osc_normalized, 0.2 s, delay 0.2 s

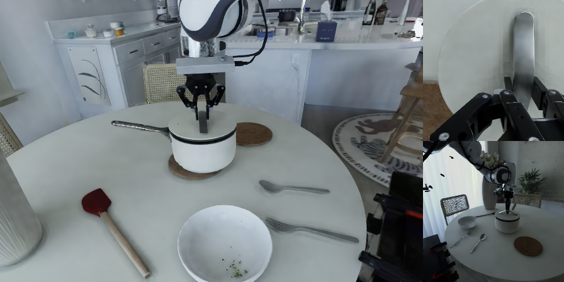R 688 -15 163, 0 1 -100, 74 67 0, 23. Camera 276 492 450, 52 -69 -50, -81 -59 -3

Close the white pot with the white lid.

[-0.004, 0.001, 0.000, 0.000, 0.000, 0.000, 0.99]
